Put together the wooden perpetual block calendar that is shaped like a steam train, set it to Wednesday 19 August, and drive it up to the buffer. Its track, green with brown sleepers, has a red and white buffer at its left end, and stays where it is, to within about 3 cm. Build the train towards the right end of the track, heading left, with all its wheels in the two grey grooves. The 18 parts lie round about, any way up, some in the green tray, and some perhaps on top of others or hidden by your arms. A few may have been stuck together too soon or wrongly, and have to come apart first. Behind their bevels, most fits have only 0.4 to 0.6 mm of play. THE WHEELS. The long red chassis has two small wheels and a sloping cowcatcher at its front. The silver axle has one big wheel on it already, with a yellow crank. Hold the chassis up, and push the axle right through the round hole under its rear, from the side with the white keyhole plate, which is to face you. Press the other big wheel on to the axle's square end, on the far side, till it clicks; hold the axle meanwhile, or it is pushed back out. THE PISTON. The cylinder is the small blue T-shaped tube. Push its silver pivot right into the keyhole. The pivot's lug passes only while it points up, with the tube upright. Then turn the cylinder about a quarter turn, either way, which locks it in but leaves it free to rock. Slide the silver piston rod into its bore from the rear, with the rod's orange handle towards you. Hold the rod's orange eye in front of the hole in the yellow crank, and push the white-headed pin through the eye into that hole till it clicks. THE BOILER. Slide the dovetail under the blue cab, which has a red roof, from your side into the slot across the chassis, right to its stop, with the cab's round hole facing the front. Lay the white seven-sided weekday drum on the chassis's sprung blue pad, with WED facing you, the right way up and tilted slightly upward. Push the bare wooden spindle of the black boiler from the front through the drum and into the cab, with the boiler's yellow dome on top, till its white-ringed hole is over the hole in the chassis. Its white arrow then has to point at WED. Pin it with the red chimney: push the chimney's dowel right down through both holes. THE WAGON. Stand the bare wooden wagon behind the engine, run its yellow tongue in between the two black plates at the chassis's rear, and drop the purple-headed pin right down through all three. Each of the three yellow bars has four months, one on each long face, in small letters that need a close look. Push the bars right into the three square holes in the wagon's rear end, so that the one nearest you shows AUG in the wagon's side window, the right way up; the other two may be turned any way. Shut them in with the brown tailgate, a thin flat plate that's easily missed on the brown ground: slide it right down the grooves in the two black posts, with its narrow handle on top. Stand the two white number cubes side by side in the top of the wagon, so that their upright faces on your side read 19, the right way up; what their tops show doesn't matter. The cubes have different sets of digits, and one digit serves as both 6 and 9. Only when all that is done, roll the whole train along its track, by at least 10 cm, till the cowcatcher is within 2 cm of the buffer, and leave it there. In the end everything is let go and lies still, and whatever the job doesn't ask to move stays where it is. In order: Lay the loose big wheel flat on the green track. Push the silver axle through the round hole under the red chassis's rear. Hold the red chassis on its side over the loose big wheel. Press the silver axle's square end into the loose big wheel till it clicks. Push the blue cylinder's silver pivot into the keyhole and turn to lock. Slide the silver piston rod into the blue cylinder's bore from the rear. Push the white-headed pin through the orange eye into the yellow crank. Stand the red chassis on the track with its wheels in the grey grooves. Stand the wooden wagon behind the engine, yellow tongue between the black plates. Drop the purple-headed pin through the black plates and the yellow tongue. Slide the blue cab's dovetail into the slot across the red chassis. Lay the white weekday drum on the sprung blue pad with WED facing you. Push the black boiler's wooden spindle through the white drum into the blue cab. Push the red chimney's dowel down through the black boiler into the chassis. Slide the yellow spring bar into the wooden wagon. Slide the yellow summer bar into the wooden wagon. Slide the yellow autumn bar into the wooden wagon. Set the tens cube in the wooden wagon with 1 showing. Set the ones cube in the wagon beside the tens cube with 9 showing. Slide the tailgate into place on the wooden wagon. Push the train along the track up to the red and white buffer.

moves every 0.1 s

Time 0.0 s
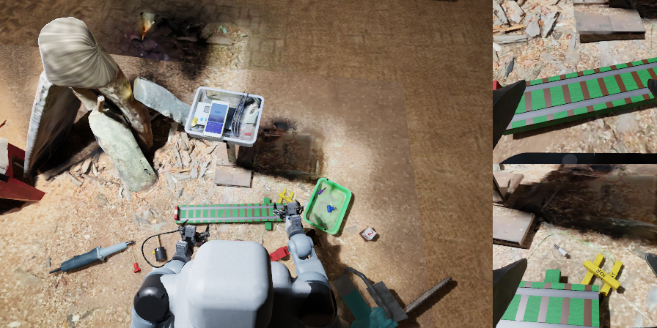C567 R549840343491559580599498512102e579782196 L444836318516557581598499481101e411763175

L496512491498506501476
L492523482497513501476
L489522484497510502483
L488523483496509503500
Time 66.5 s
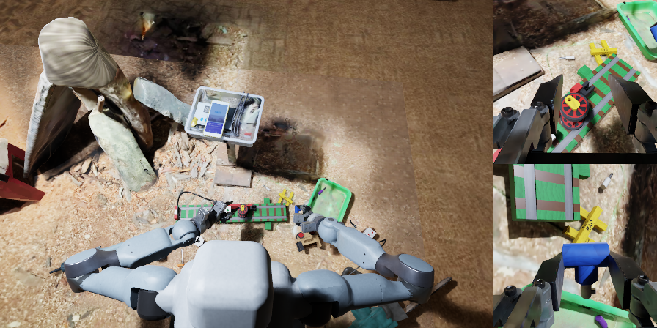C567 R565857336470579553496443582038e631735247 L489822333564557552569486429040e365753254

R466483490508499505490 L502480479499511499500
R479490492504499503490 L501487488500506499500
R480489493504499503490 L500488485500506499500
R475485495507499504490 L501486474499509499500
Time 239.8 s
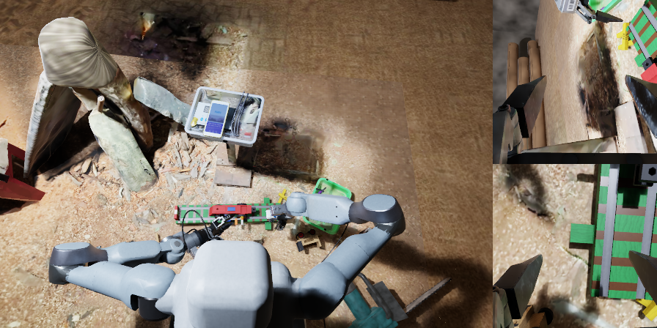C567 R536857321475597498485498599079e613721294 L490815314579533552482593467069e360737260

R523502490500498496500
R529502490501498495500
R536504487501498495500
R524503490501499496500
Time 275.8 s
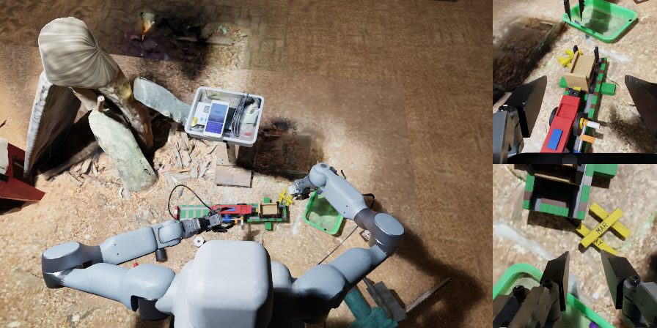C567 R566854352479598499473495596030e617740281 L489812319579550535531515406069e358733258

R519503511502496495500
R527506513503494493500
R533506516503494492500
R522504511502496495500
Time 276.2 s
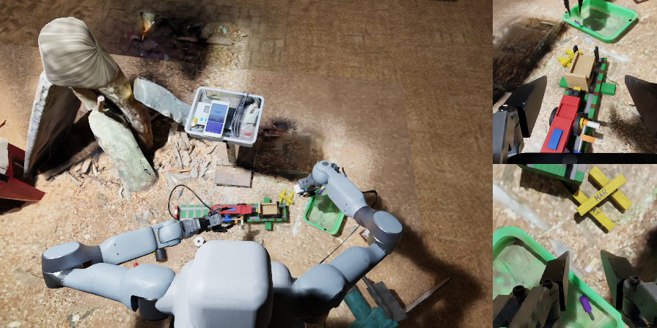C567 R575856356488599501466495594030e616740282 L489812319579550535531515406069e358733258

R521505511502496495500
R527508514503494493500
R533509516504494491500
R521506510502496494500
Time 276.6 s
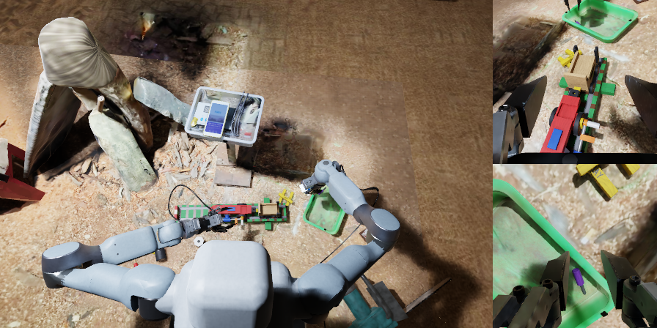C567 R586859361498600504458496591030e615740285 L489812319579550535531515406069e358733258

R519508509502496495500
R525513513503494494500
R532516514503494492500
R521511508501497495500
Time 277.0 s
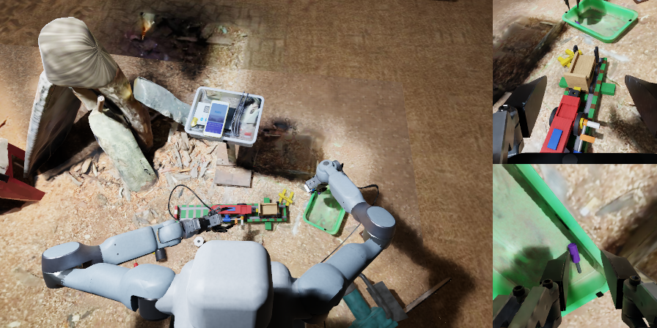C567 R596864366507599508451497587030e613742287 L489812319579550535531515406069e358733258

R518514506501497496500
R522519510502495494500
R524521508502495493500
R518516506501497495500
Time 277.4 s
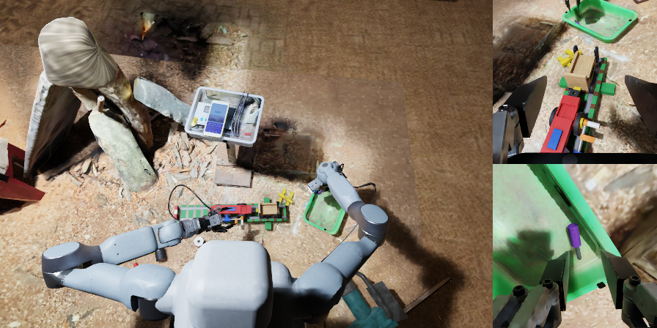C567 R604870369514598511446498584030e609745289 L489812319579550535531515406069e358733258

R514514504501498497500
R512513505501498498500e493511501
R510512502500498498500
R507509503501499498500
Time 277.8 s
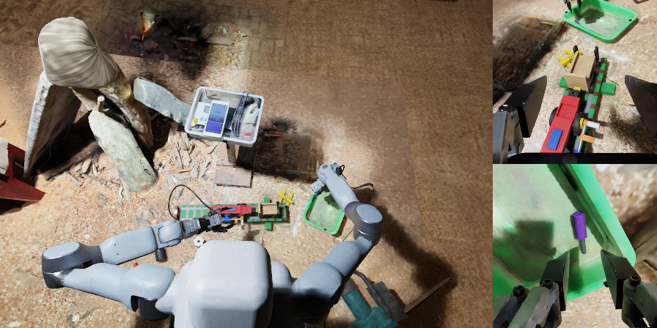C567 R609875371517598512443500582030e607748290 L489812319579550535531515406069e358733258

R505507504
R504506502
R505506501500499499500
R505506502
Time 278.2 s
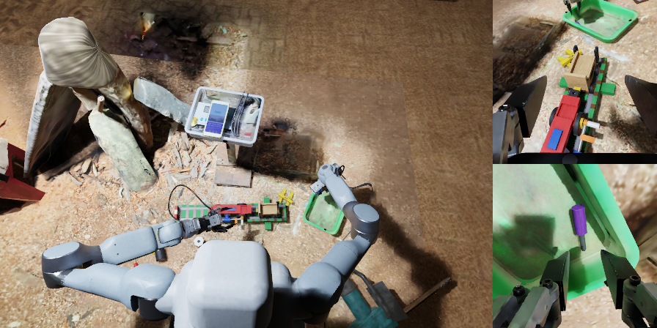C567 R611877372519597513442500582030e605749291 L489812319579550535531515406069e358733258

R504506502500499499500
R503504501
R501502500
hold
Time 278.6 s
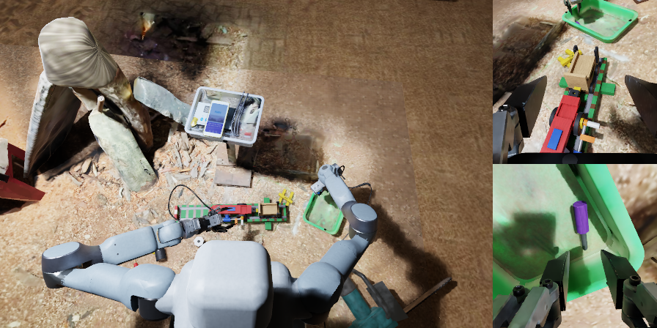C567 R612879372519597514442500582030e604750292 L489812319579550535531515406069e358733258

hold
hold
R501506500504497505487
R504512499507495510486
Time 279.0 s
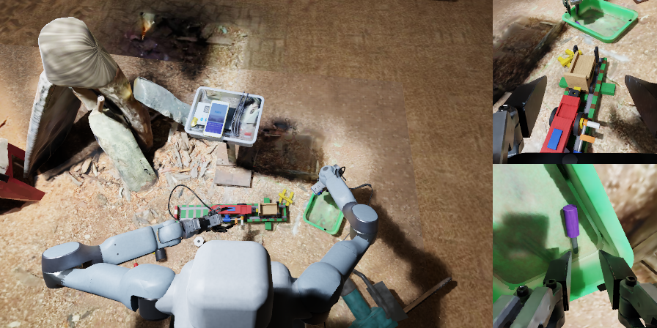C567 R611880374513597519439493579023e605750290 L489812319579550535531515406069e358733258

R511516494506496510490
R510516497505498508500
R505510500503499505500
R504508500
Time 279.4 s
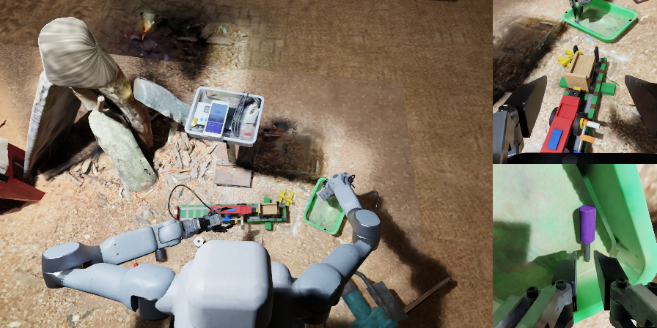C567 R614886372504597524438483577017e606753287 L489812319579550535531515406069e358733258

R500507503
R499508503
R501508502
R502506501
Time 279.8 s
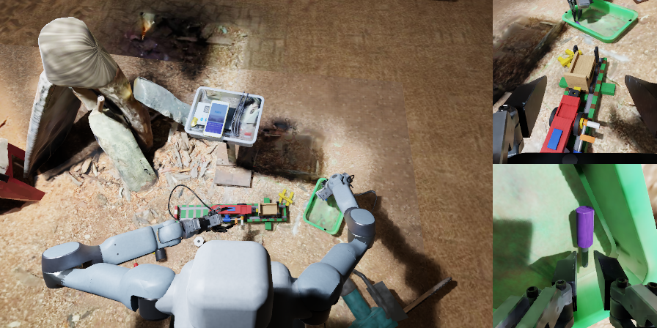C567 R614889373503597525438483576017e603755289 L489812319579550535531515406069e358733258

R502505501
R501506502
R501505501
R501503500
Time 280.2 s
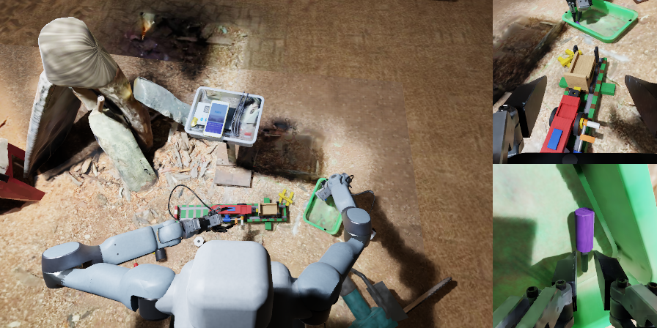C567 R614890374503597525438483576017e601757290 L489812319579550535531515406069e358733258

hold
R500500500500500500484
R499500499500500500484
R499500499500500500491
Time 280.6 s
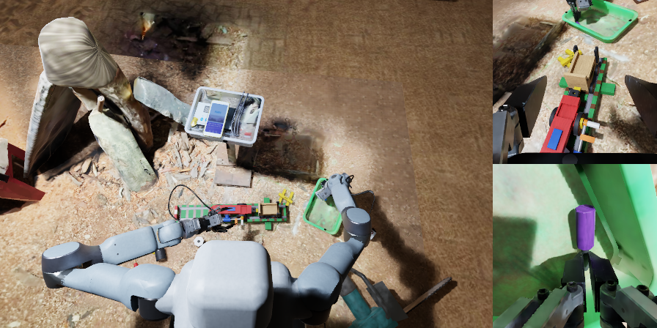C567 R613891374503597525438482576006e601757290 L489812319579550535531515406069e358733258

R501500499500500500495
R502500499500500500495
R502500499500500500495
hold
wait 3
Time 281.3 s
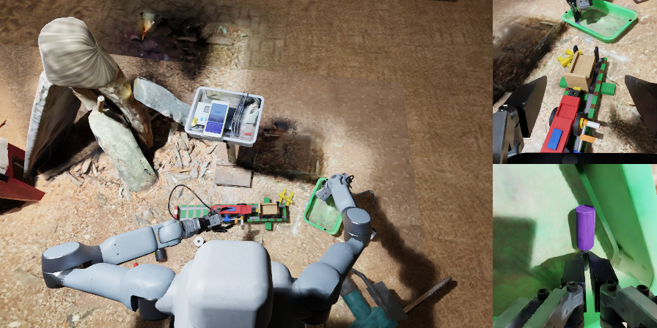C567 R614891374503597525438482576006e601757289 L489812319579550535531515406069e358733258

hold
hold
hold
R500486500 L498497500499502494462
R500472500 L495494501497504488462
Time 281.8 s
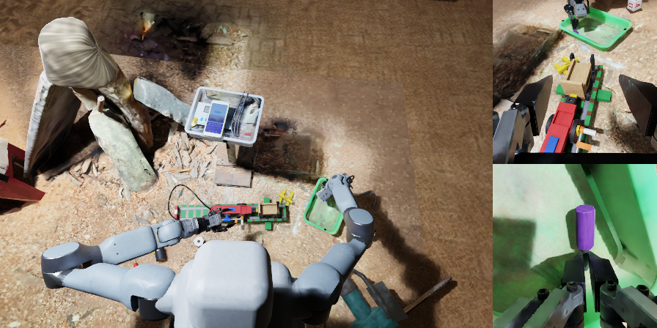C567 R615888372504597524438484577006e604755288 L490810318584544531529512405050e358733257

R493466503500500501495 L489498505497504488473
R482469502500500504495 L488499506497504488491
R473474497498500506495 L489498505497504487500
R473476494497501506495 L490498505497504487500
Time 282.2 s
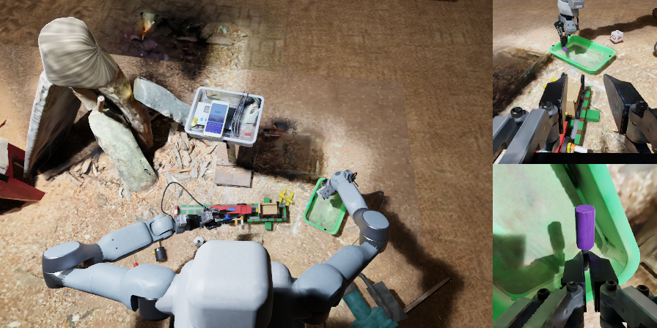C567 R610877370500598521440483578006e612747284 L486807319593528523524501403032e358734258

R468476494497501507495 L493501504498502494500
R466476492497502508495 L496504504
R471478493498502507495
R472478493497501507495
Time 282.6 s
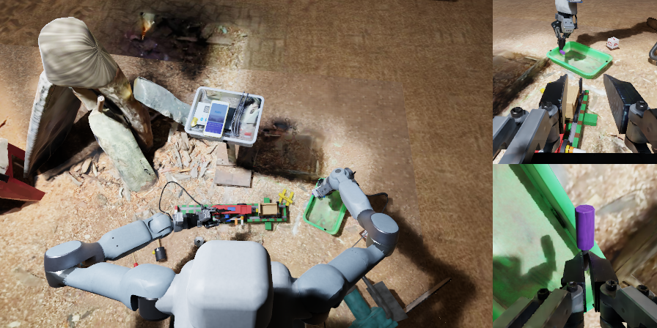C567 R599869365491598516444482581006e616743281 L485808319594526522523500403032e359735258

R469478491496501508495
R468477492497502508495
R478484495498501505495
R477485495498501505495
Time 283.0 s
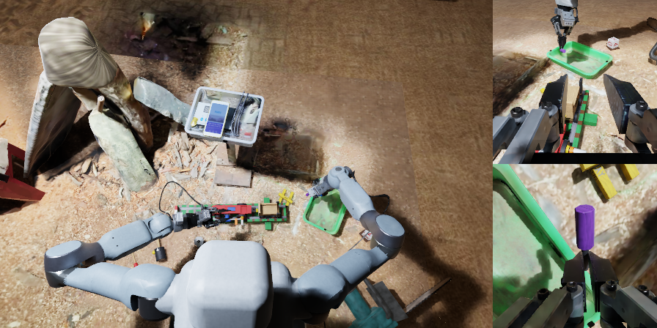C567 R589863361482598511447481583006e618741279 L485808320594526522523500403032e359735258

R472482492497502507495
R468479490496501508495
R478484495498501505495
R478485495498501505495e503502494
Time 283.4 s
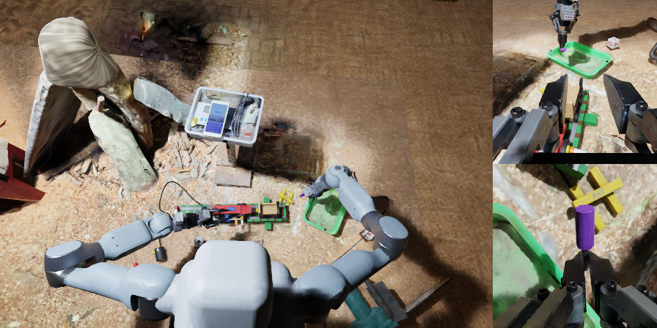C567 R579857357474596507450481585006e620740277 L485808320594526522523500403032e359735258

R473483490497502507495e503502493
R466481488496502508495
R477487492497501505495
R477487493498501506495
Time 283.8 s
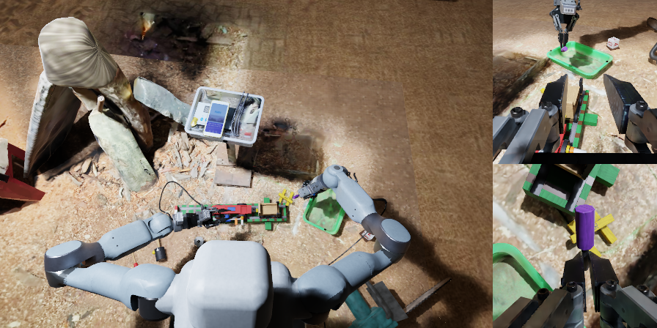C567 R569852353465594503454481587006e621740276 L485808320594526522523500403032e359735258

R473484490496502507495
R468482487495502508495
R477488493498501505495
R478488492498501505495
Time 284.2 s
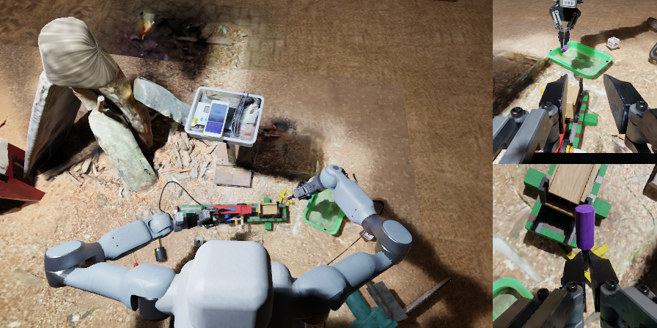C567 R559846349457590499458481589006e621739275 L485808320594526522523500403032e359735258

R473485489496502507495
R467482487495502508495
R478488492497501505495
R478488491498501505495
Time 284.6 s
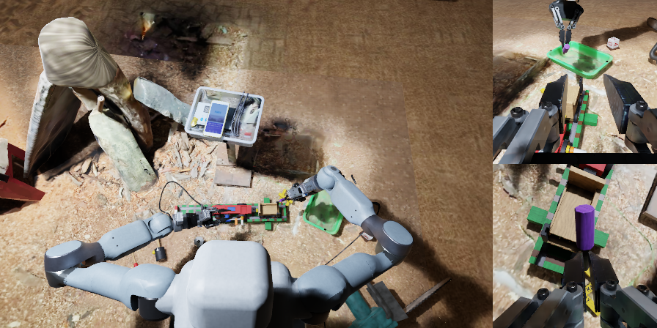C567 R549841344449586495462483591006e621740274 L485808320594526522523500403032e359735258

R473485489496502507495
R467483486495501509495
R478489492497501505495e499507497
R477489491497501505495e499508496
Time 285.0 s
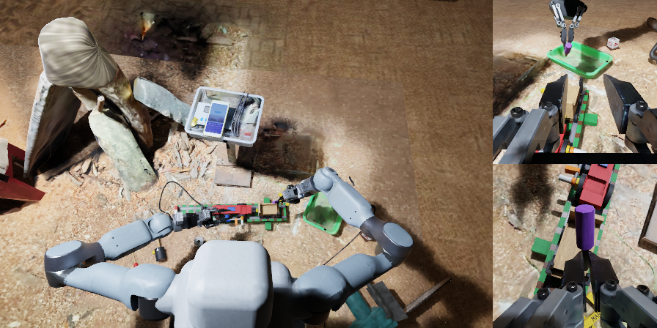C567 R539837340441581492466485593006e621741273 L485808320594526522523500403032e359735258

R470485488496502508495
R465483486496501509495
R476489491498501505495
R476489491497501505495
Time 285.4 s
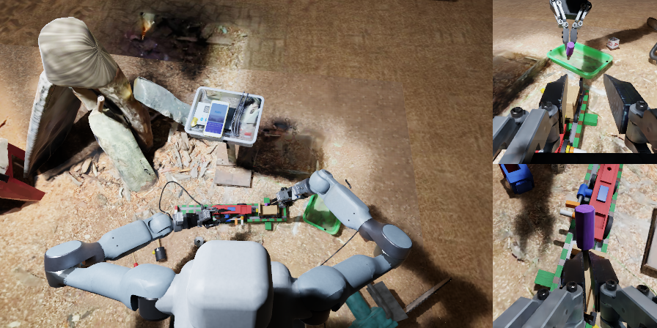C567 R529832335434574490470486594006e621743272 L485808320594526522523500403032e359735258

R470487488496502508495
R465486485495502509495
R476491489497501505495
R476491491497501506495
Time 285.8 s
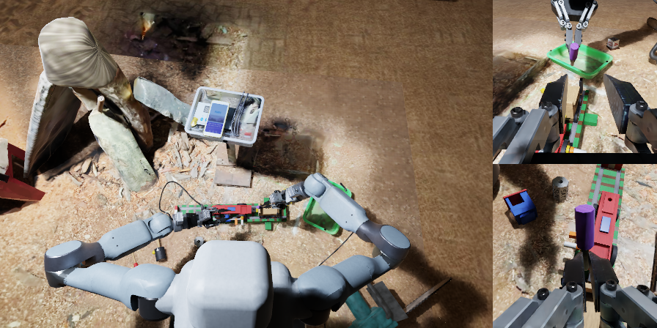C567 R518828331427567487473489596006e621745271 L485808320594526522523500403032e359735258

R470488489496502508495
R467489485495501508495
R476491489497500506495
R480493492498501505495
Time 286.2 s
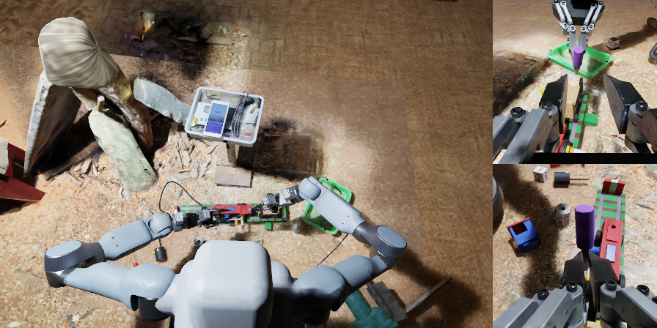C567 R508825326421559486476492597006e619747272 L485808320594526522523500403032e359735258

R480494493498502505495
R480495492497501505495
R484495494498500504495 Le500504496
R488496496499500503495 Le500504496
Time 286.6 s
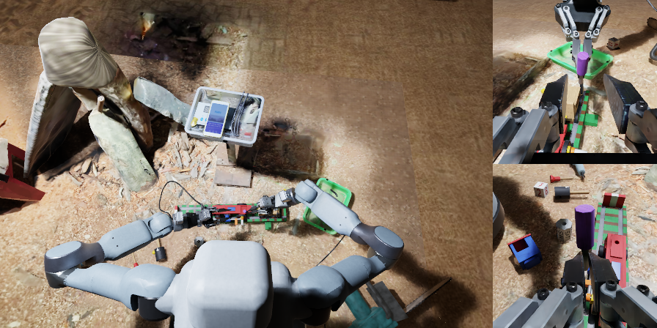C567 R502824323417554485478493597006e618750271 L485808320594526522523500403032e359735258

R490496497499501502495e497508497
R490496497499501502495e497508497 L500501499
R490496497499500502495 L500501498
R491496497499500502495
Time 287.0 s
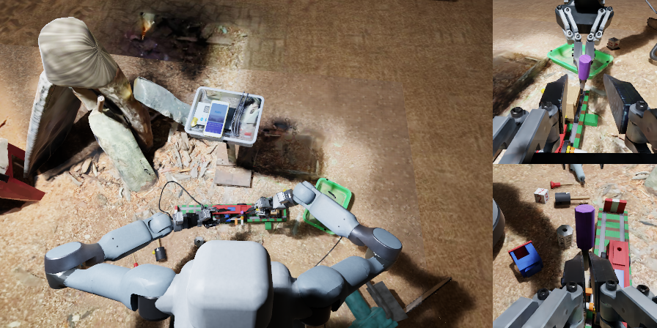C567 R499824322416552485479494598006e617752271 L485808320594526522523500403032e359736257

R491496498499500503495
R494497499
R496497500
R498497501
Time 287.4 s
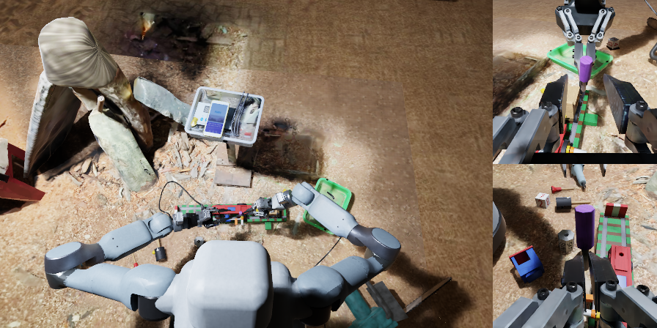C567 R497823321415550484479495598006e617753271 L485808320594526522523500403032e359736257

R498498501
R498498501
R498498502
R498497502
R498497501
R498497501
R498497501
R499497502
R499497502
R499498501
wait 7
L509502501499492501500
L517504501499486503500
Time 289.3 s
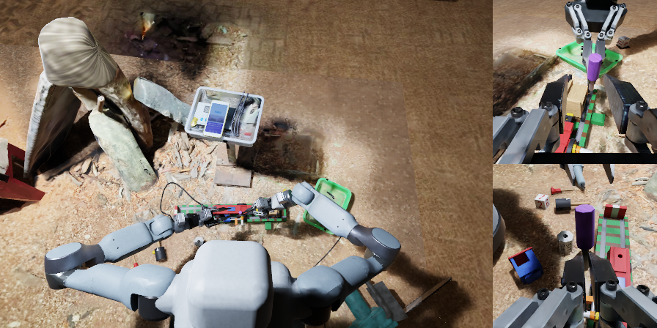C567 R497823321415550484479495598006e617753271 L486809322591528530532501405032e359736257

L518501492498491501500
L517500495498497499500
L513503502499498500500
L512503503
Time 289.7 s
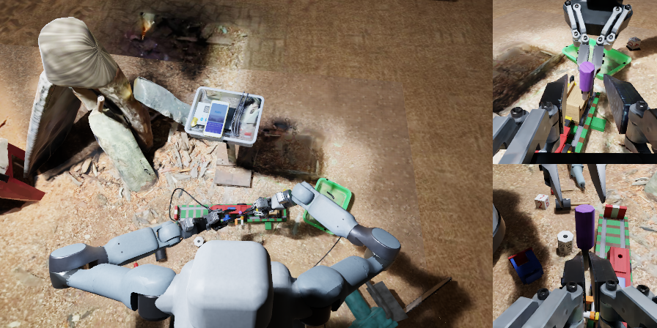C567 R497823321415550484479495598006e617753271 L492810321589529536538499407032e360739257

L510503502500499500500
L508503502
L507503502
L507504503
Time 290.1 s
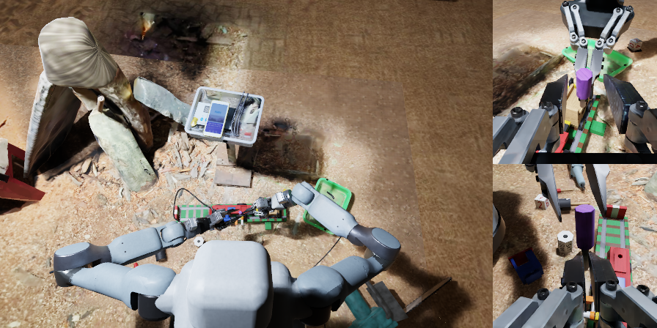C567 R497823321415550484479495598006e617753271 L495810321589528536538499408032e361742259

L506504504
L504502503
L502501503
L501501502
